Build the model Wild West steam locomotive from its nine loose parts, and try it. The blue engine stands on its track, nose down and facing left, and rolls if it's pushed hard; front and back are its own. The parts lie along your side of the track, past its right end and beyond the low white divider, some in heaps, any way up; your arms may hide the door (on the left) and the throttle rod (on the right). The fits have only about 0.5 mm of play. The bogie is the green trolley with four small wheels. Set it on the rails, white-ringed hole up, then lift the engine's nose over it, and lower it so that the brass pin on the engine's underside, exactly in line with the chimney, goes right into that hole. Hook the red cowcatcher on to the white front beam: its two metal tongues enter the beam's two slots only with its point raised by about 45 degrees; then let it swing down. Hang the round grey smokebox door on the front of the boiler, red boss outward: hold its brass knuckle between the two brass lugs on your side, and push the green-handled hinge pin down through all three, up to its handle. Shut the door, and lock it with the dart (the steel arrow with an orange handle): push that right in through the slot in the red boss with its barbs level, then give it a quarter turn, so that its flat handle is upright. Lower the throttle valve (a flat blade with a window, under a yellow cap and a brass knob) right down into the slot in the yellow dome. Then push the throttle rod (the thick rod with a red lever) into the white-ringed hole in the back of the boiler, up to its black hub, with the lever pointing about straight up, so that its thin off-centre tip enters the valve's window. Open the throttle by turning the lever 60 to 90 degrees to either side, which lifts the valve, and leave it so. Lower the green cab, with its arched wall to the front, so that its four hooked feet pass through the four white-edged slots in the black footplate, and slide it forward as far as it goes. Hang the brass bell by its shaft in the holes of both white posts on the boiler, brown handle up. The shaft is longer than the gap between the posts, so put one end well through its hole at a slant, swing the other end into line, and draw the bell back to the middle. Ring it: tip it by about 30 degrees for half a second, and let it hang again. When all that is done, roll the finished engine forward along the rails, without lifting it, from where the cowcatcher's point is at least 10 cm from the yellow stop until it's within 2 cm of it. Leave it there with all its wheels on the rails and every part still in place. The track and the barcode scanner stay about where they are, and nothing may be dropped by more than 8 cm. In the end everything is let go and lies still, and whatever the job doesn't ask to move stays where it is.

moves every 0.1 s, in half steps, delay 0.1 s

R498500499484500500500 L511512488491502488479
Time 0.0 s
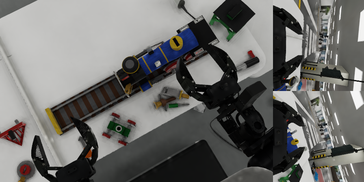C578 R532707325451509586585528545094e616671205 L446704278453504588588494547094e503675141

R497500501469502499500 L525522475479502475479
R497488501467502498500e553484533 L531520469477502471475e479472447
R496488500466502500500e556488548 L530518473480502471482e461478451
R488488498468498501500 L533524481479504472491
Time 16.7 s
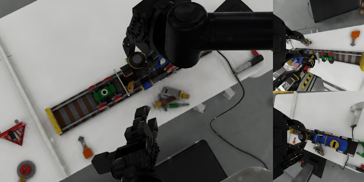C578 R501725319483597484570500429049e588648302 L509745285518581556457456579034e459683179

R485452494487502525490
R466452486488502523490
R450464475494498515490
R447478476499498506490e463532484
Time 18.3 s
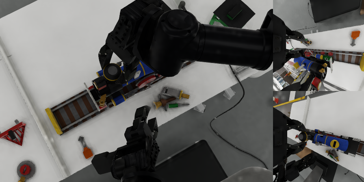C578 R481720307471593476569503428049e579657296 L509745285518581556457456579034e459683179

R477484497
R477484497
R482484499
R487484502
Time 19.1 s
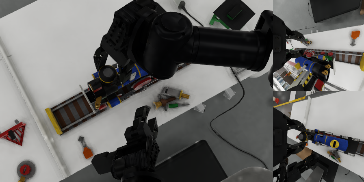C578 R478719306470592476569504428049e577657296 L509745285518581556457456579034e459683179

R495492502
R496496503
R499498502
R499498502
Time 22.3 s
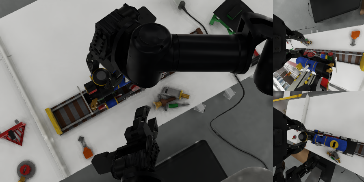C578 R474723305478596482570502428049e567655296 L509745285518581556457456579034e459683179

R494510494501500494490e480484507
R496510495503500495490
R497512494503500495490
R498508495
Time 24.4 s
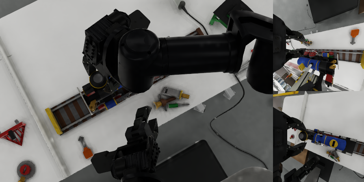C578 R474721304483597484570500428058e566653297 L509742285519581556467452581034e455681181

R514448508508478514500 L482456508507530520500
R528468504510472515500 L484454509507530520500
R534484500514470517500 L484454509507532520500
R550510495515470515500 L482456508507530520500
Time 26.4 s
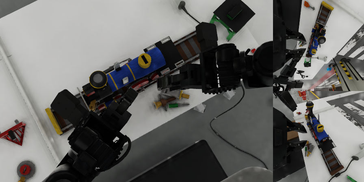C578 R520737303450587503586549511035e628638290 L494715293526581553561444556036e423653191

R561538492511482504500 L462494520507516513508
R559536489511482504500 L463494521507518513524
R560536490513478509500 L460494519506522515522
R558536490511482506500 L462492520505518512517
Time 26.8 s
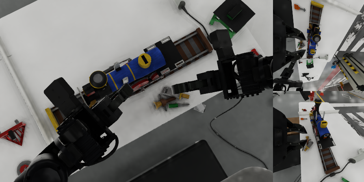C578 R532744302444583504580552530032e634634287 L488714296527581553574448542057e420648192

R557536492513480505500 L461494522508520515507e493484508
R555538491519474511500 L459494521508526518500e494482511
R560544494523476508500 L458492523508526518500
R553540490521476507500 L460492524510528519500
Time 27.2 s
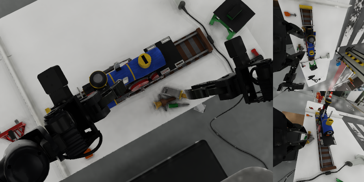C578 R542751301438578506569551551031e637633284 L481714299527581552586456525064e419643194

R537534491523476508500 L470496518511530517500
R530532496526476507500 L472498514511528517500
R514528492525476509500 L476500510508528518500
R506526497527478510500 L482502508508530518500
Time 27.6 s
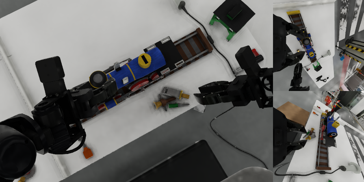C578 R547756301431572509554543572031e638636281 L476714301528581552594466501064e417639197

R502524496527478508500e496536482 L485502506511530517500
R503526495526478507500e494538481 L487504502509528516500
R502514496513490505500 L494502499504516509500
R504514497513492505500 L495500502504514509500
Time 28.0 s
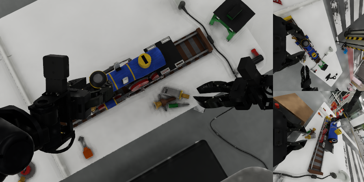C578 R547760301426566510541533585031e636642279 L474715302529581551596477482064e417636199

R497512501521484507500 L495504502507520513500
R502518496516486504500 L496502503506518510500
R502510496506494501500 L496502500508522511500
R502504496 L493504501509528516500
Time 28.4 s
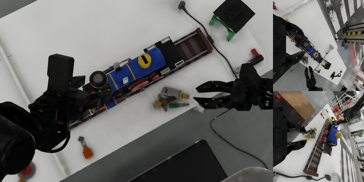C578 R546762302423562512533524591031e635646278 L473716302530581551593487466064e417634200

R500502496 L494504499508530518500
R500502496 L494504499509530516500
R500502496 L498502499507518508500e499502497
R498500495 Le500508496
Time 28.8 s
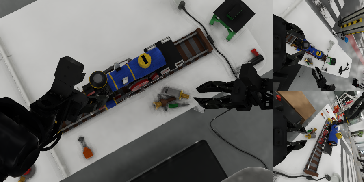C578 R546762302423562512533524591031e635646278 L472717302531581550586499448064e416633201

hold
hold
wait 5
R492510502503502511500 L505516512499500502500
R484518505505504521500 L510530519
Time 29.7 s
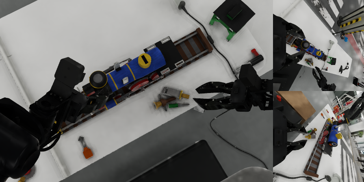C578 R545761302420559512532524592031e634649277 L472717303531581550586499448064e417634201

R488524500504504518500 L511532517499500502500
R490520506504504509500 L507528513
R486516508 L507522513
R484510509503502504500 L506518510
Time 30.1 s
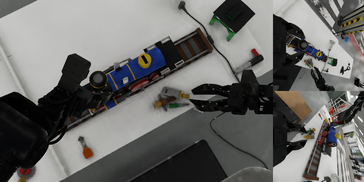C578 R542766301416552515532525591031e629657274 L475723306530581550585500448064e419636205

R486506508 L502514508
R489506508 L502508505
R487506507
R486506508
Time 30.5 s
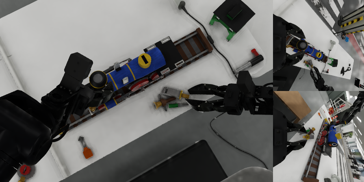C578 R540767302416551515532525591031e627660273 L475724307530581550586500448064e420637206

R485504510
R491502509
R494500506501500503468 L500500500500500500460
R499500506499500502468 L500500500500500500460
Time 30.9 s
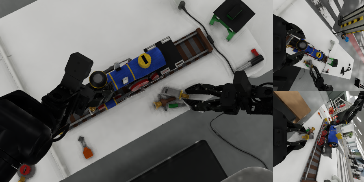C578 R538768302415551515531525592023e626661273 L475725307530581550586500448057e420637206

R499498506500502500478 L500500500500500500460
R500498504500502500487 L500500500499498502460
R501498503502500501487 L500500500499498502460
R501498503502500501487 L497500501500500500460
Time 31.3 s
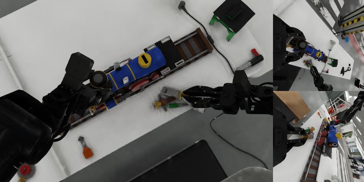C578 R538768303415551516532525591013e626661273 L475725307530581550586500449049e420637207

hold
hold
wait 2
R497468501498502499490
R497438501494504499490
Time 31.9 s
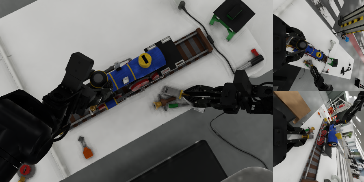C578 R538766302416551516533526591013e628658274 L475725307530581550586500448049e420637207

R497418505482508499490
R493414505471514498490
R488408505469516499490
R485408506469516499490
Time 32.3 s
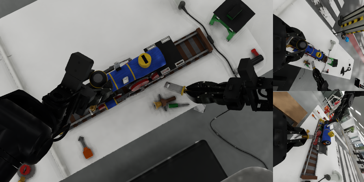C578 R538750303418555515542541581013e636643278 L475725307530581550586500449049e420637207

R487410507470516500490
R486408508470518500490
R487412507470518497490
R487410507471516498490
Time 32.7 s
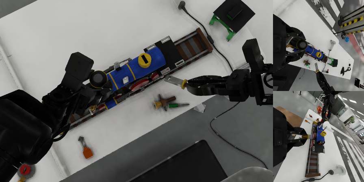C578 R536733304421560512554558561013e642628280 L475725307530581550586500449049e420637207

R485414510471516498490
R484422512471516498490
R479432514472518496490
R480440516473518495490
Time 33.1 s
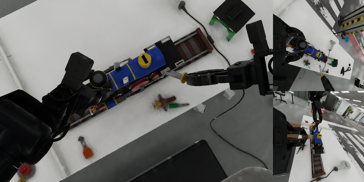C578 R533718306425565508563568538013e644618280 L475725307530581550586500449049e420637207

R474450515473518495490
R472460521474520493490
R464470519474520493490
R462478520474520493490
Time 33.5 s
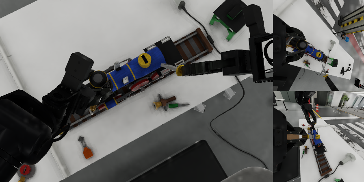C578 R528711309430571505571569512013e642617282 L475725307530581550586500449049e420637207

R461486522474520493490
R459490525475522491490
R458492527475522491490
R457492524475522491490
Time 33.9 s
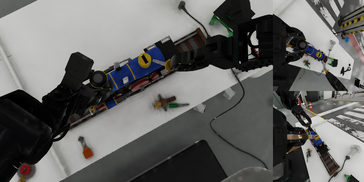C578 R520710312436577500576564486013e638625286 L475725307530581550586500449049e420637207

R458492527475522491490e468552517
R457490524474522493490e465556515
R463494523475524491490
R466496520476524489490
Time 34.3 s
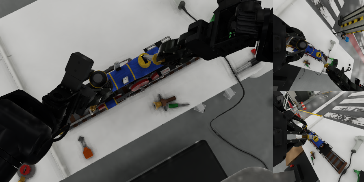C578 R513709316442581495576552461013e630634290 L475725307530581550586500449049e420637207

R466494520476524489490
R471496520479524489490
R481494515488514493490e470546497
R484494512489514492490e465554493
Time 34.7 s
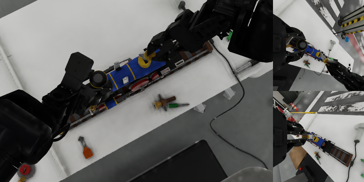C578 R508708319448585491573539444013e622642293 L475725307530581550586500449049e420637207

R489502512482524488490
R487498507489516492490
R491498509490516490490
R493502510484522482490e445544500
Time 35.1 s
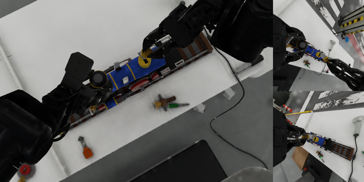C578 R507710321454588489566526430013e614649293 L475725307530581550586500449049e420637207

R491502509483524482490e434546500
R488502505482526483490
R494502511484526480490
R492500511485526481490
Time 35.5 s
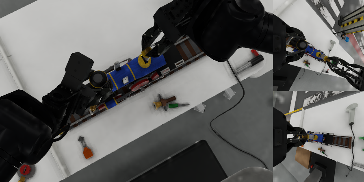C578 R506711322465593484554506416013e603654295 L475725307530581550586500449049e420637207

R493500508492514489490
R495498504
hold
hold
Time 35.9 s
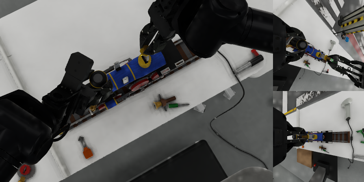C578 R505711323469594483549501413013e597654297 L475725307530581550586500449049e420637207

hold
R500506500497500501490
R501512498495500504490
R501510498
R503508499
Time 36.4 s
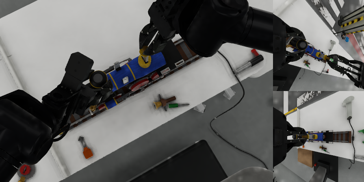C578 R505712322467593481549500413013e598654296 L475725307530581550586500449049e420637207

R502506501499502502490
R502508501
R502510501
R502512501
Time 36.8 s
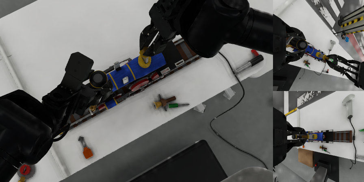C578 R505713323467592481549500413013e598655296 L475725307530581550586500449049e420637207

R500514500
R501516498
R501518498
R501516498
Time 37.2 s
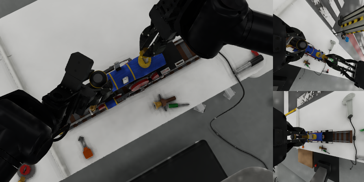C578 R505716323466592481548500413013e598656295 L475725307530581550586500449049e420637207

R501514498
R501516498
R501514498
R501514498
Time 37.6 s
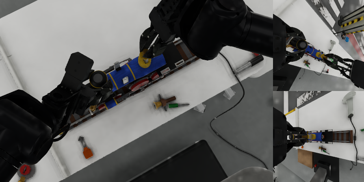C578 R505718323466592481548500412013e598657294 L475725307530581550586500449049e420637207

R501516498e497514489
R501516498e497514489
R501516498
R502516501
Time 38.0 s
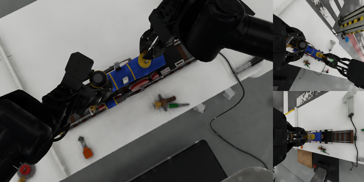C578 R505721323466592481549500413013e598659293 L475725307530581550586500449049e420637207

R501514498
R501514498
R501516498
R501514498
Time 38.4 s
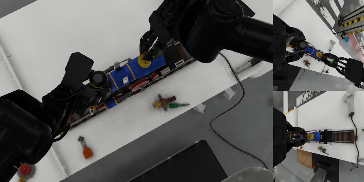C578 R505723323466592481548500412013e598660292 L475725307530581550586500449049e420637207

R501514498
R501516498
R501516498
R501516498
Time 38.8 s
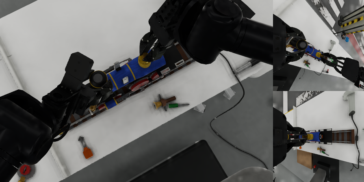C578 R505726323466592481548500412013e597660292 L475725307530581550586500449049e420637207

R501516498
R501514498
R500508500
R500504500e497508494
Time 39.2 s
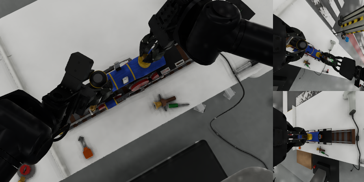C578 R505728323466592481549500413013e597661291 L475725307530581550586500449049e420637207

R501504498e497508494
R501504498
R503504499
R503504499
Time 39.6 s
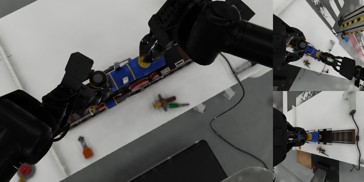C578 R505728323466592481549500413013e597662291 L475725307530581550586500449049e420637207

R501504498
R501504498
R503504499500500500514
R503504499500500500510
R503504499500500500508
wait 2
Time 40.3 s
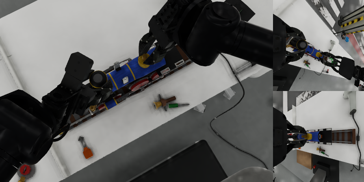C578 R505729322466592481549500413021e597662291 L475725307530581550586500449049e420637206

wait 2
R506478506
R513458509
R512460511504486502500
R510472507508474502500
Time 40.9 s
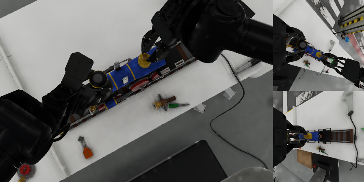C578 R507723323467592480552501415022e599660292 L475725307530581550586500449049e420637206

R509488505511468501500
R505496503511464501500
R508500502509464500500
R507500504511464501500
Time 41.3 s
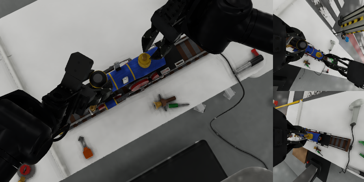C578 R508722324471593479572507431022e601656294 L475725307530581550586500449049e420637206

R507500504510464503500
R507500504511464501500
R509500505511464501500
R507500504511464501500
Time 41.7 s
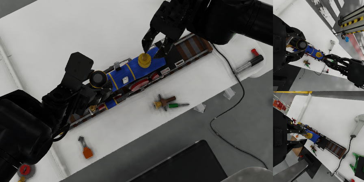C578 R509722324474594478588514455022e601654296 L475725307530581550586500449049e420637206

R511502506509464500500
R511504504509464500500
R521508507510464503500e503474515
R529510505510464503500e508472515
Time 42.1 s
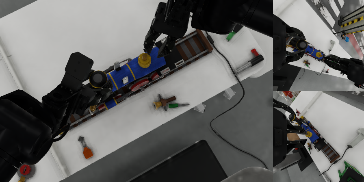C578 R512723324478595478597518482022e601651298 L475725307530581550586500449049e420637206

R546514511509464500500
R548518508508462502500
R558524511506464501500
R564526512506466501500
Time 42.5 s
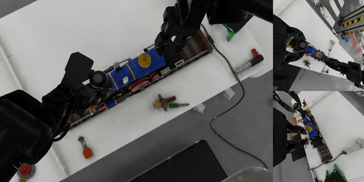C578 R522727325483596478597520511022e603647300 L475725307530581550586500449049e420637206

R543516510504482500500
R544516508503482499512
R553524506504472502512e502484508
R552522510504478502510e502484508
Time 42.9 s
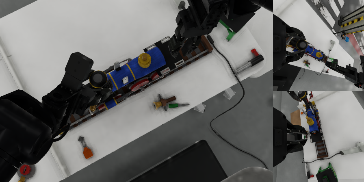C578 R532731326485597478593521529030e604645300 L475725307530581550586500449049e420637206

R553518511504478500521
R559522509504472502518
R552520510502478501513
R549518511504480502521
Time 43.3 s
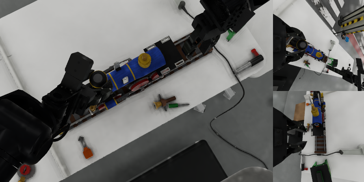C578 R545736328489597478587520545049e604643301 L475725307530581550586500449049e420637206

R553522508505472503518
R547518505502478501513
R544516503501478503514e516478504
R553522506503470504510e529470502
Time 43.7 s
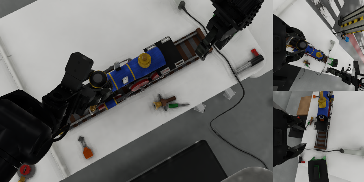C578 R555741329490597478577521560067e606642301 L475725307530581550586500449049e420637206

R551516507504474500507
R544516503504472502500
R556524506505466503500
R540516501504478502500
